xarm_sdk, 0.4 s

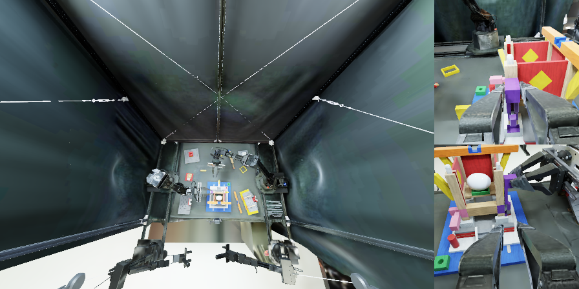R 28 22 155, -96 12 -23, 12 99 1, 14. L -99 55 147, -1 -100 -1, -100 1 -1, 16. Camera -180 15 1234, 43 -1 -90, 1 -100 1
right.set_servo_cartesian([28.1, 22.1, 155.2, 176.7, -76.6, 176.1])
right.set_gripper_position(180)
left.set_servo_cartesian([-98.8, 55.0, 146.5, -153.5, -89.3, -116.9])
left.set_gripper_position(214)

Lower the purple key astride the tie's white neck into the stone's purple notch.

right.set_servo_cartesian([27.9, 22.2, 155.5, 176.9, -76.6, 176.0])
right.set_gripper_position(193)
left.set_servo_cartesian([-98.1, 55.6, 140.0, -160.5, -89.4, -109.8])
left.set_gripper_position(5)
